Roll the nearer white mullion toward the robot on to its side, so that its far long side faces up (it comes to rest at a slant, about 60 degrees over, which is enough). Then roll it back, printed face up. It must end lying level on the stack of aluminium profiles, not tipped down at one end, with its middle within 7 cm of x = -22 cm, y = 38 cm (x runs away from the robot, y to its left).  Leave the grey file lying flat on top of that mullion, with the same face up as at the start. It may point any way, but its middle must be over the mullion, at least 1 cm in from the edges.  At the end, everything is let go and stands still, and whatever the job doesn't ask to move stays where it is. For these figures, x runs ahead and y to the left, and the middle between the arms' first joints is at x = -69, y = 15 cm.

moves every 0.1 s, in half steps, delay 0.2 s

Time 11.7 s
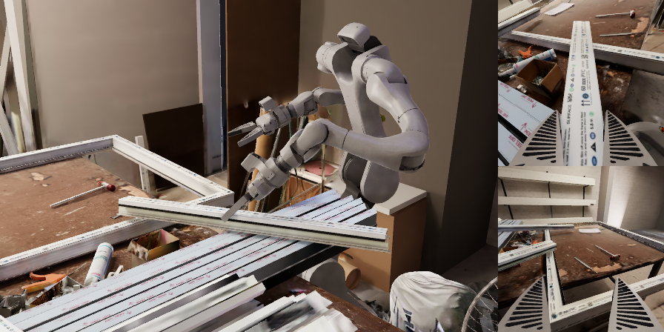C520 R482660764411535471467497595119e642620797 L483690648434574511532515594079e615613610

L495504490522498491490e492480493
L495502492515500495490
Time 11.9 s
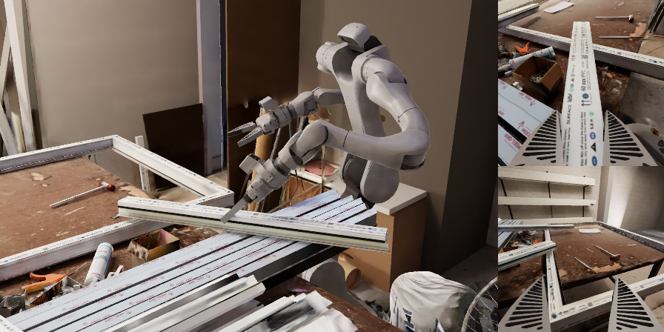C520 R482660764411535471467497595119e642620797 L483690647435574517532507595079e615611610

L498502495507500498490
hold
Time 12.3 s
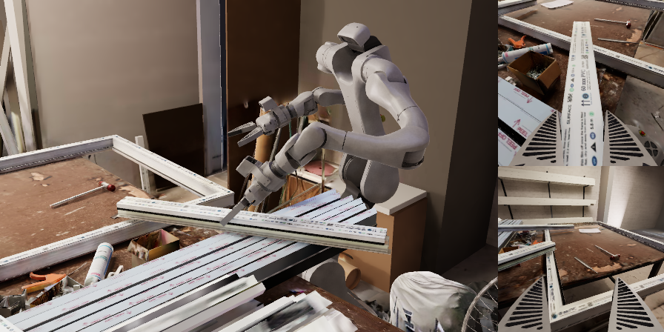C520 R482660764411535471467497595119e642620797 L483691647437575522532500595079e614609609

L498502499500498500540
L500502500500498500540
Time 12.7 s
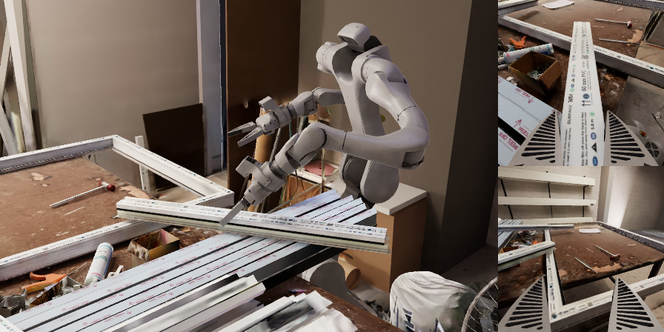C520 R482660764411535471467497595119e642620797 L482691646437575521531500595109e614610609

hold
hold
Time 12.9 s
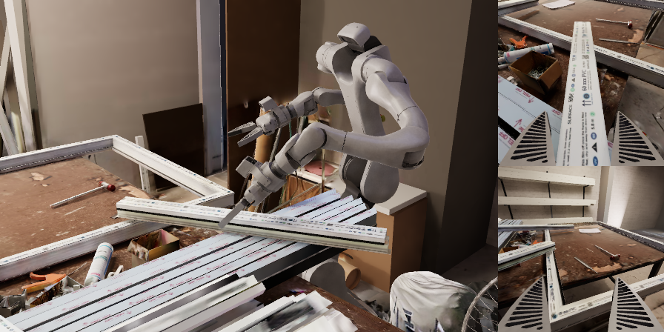C520 R482660764411535471467497595119e642620797 L482691646437575521531500595118e614610609

hold
hold
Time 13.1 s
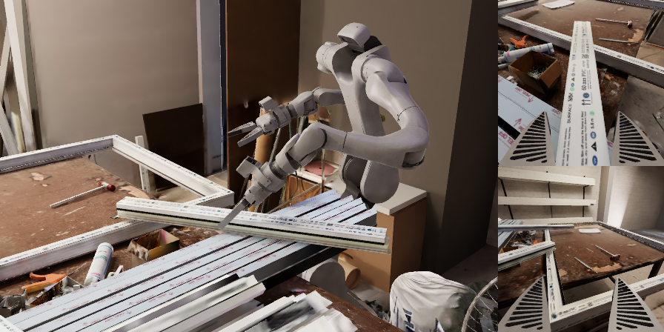C520 R482660764411535471467497595119e642620797 L482691646437575521531500595118e614610609

L511460487
L523420472497496501500
L532414452492494499500
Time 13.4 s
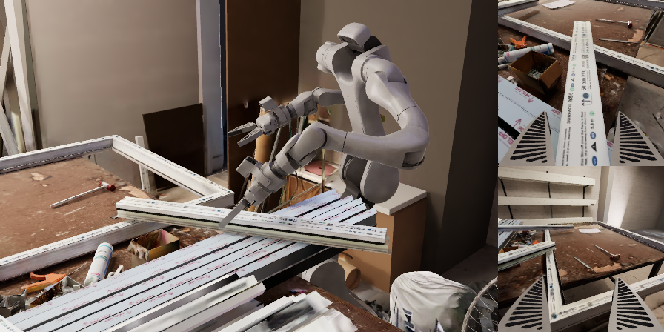C520 R482660764411535471467497595119e642620797 L483687646436574521531500595118e616608609

L537428445490492498500
L533430433487490500500
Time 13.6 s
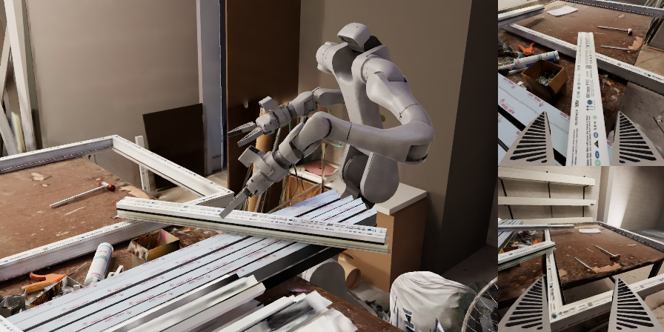C520 R482660764411535471467497595119e642620797 L485677641435574518529502596118e619603608

L534438431488488498500
L531440428486488497500
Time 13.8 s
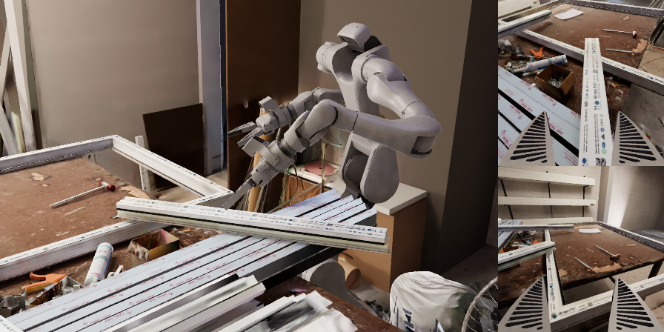C520 R482660764411535471467497595119e642620797 L487668634433573513525506597118e623598608

L526438422485488499500
L525438420485486501500
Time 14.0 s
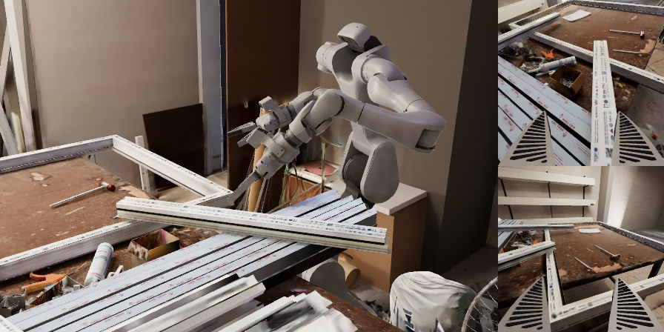C520 R482660764411535471467497595119e642620797 L490661627433574506521510597118e625595608

L526442418487484502500
L522442417487484502500e519466505
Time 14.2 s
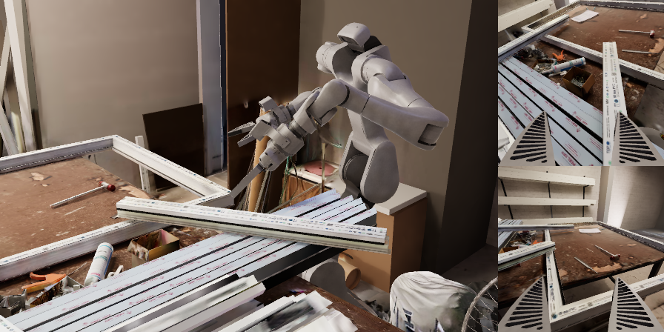C520 R482660764411535471467497595119e642620797 L492653619432573499516516597118e627594609

L521442414487484502500e518456504
L515474448490492498500
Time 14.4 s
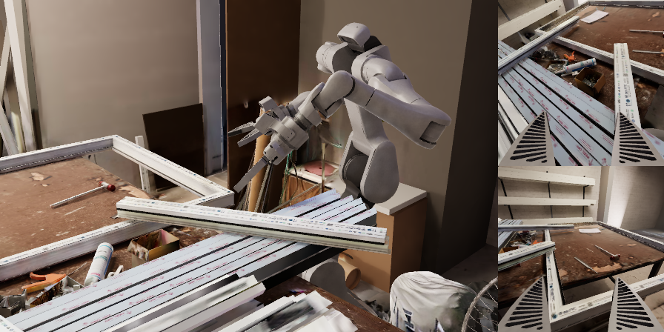C520 R482660764411535471467497595119e642620797 L494646610431572492510521597118e629591609

L508502484
L504504495
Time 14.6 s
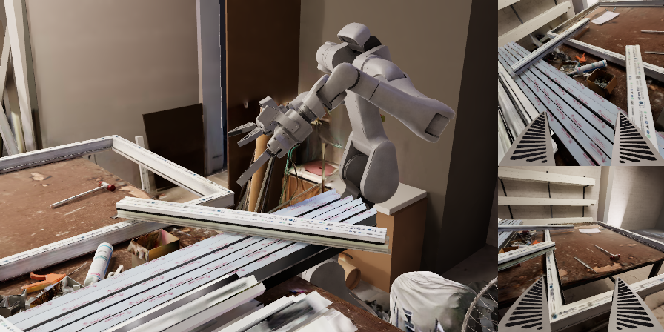C520 R482660764411535471467497595119e642620797 L495642604431572487507524597118e630588609

L502502494
L502502494
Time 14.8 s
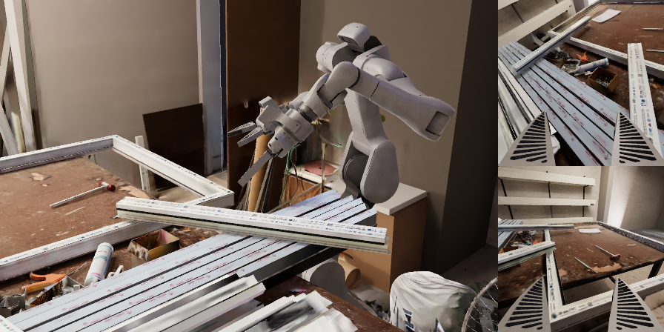C520 R482660764411535471467497595119e642620797 L495642604432572487507525597118e631588609

L502502494
hold
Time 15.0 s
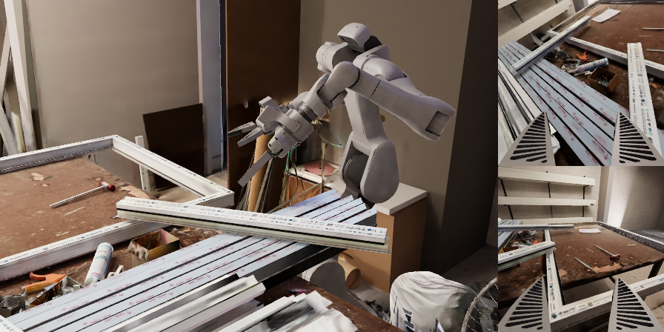C520 R482660764411535471467497595119e642620797 L495643604432572487507525597118e631588609

hold
hold
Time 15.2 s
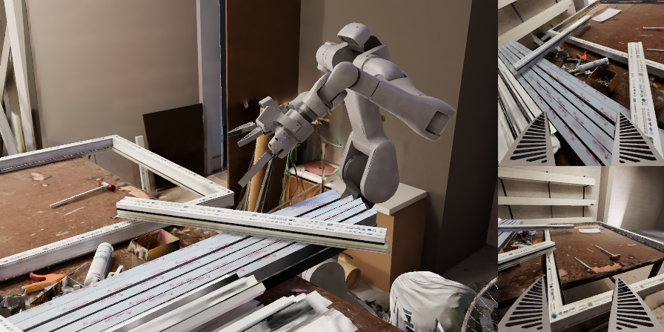C520 R482660764411535471467497595119e642620797 L495643604432572486507525597118e631588609

hold
R470504500501494496500
R441510498505490491500
R422502491505488493500
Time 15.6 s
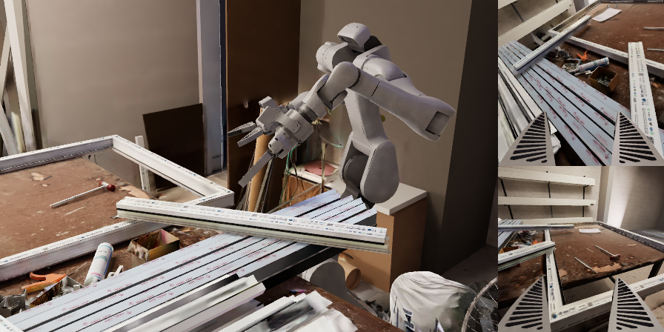C520 R481662765412537470466497594119e639626798 L495643604432572486507525597118e631588609

R445492488503492499500
R446496491503492497500
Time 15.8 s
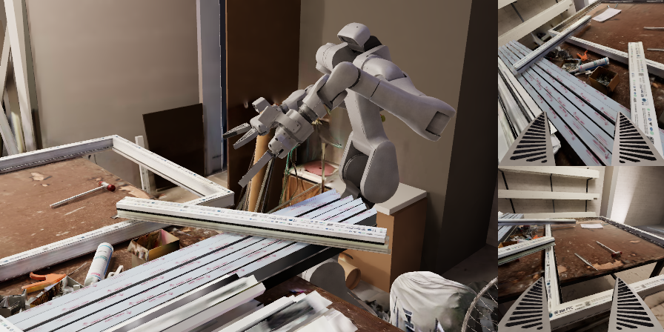C520 R474663765415541467463496593119e630636799 L496643604432572486507525597118e631588609

R436508494503488492500
R422506493505486493500
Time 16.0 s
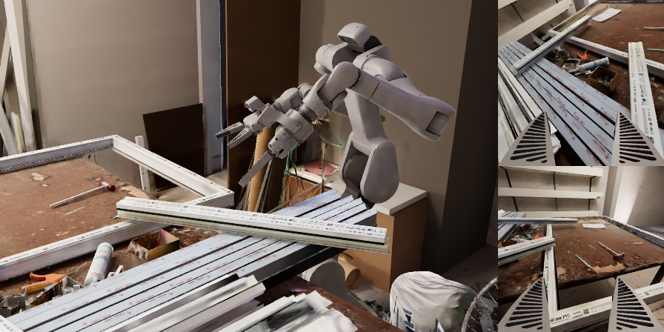C520 R470664764416543466460496592119e619645800 L496643604432572486507525597118e631588609

R445498493503492497500
R447500493503492497500
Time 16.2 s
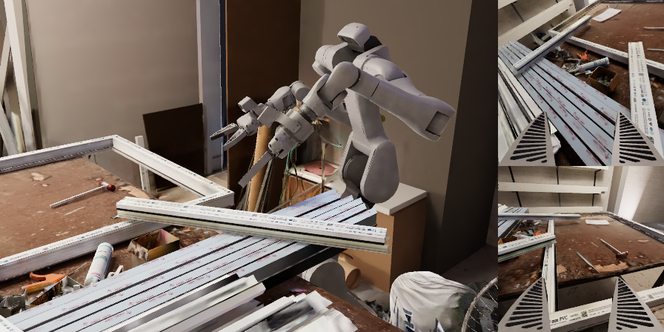C520 R463665764419546463456496590119e607652802 L496643604432572486507525597118e631588609

R437510492505490493500e381524535
R423512495505488491500e363516542
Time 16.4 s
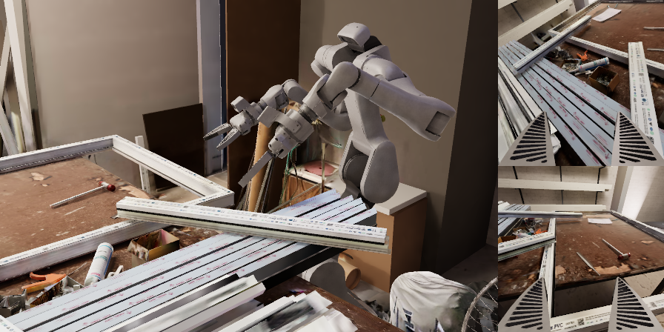C520 R458666763421547461454495589119e596656804 L496643604432572486507525597118e631588609

R445502503506492496500
R447502500505492498500
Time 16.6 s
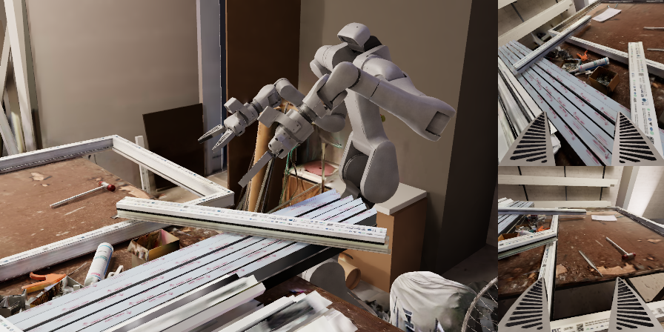C520 R451668762424551459450496586119e586658807 L496643604432572486507525597118e631588609

R439512492505490493500
R427518490505488491500
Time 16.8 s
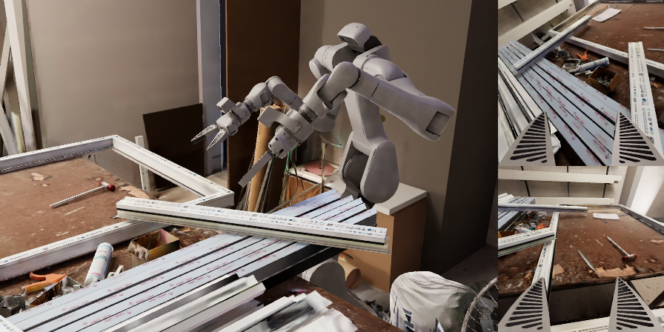C520 R447668763426552458448495585119e577658810 L496643604432572486507525597118e631588609

R448506496504494495500
R450506497503494497500
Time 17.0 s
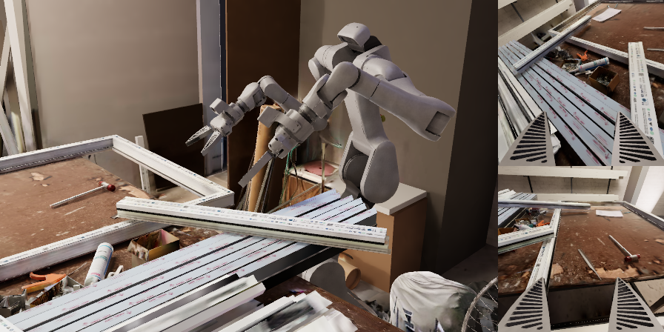C520 R440671761430556456444495583119e568657812 L496643604432572486507525597118e631588609

R442518489505490493500e428474529
R427518490505488493500e414464532
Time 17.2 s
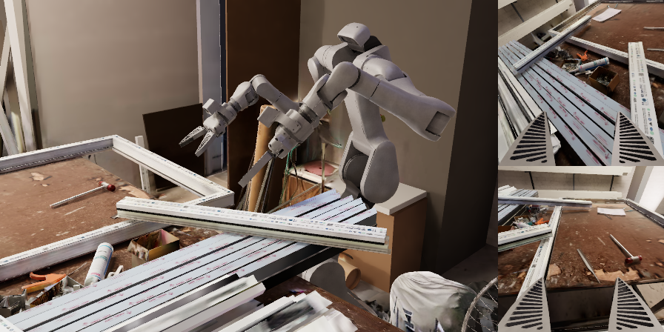C520 R436672761431557456443495582119e561655813 L496643604432572486507525597118e631588609

R444504503505494498500
R448506496503494499500
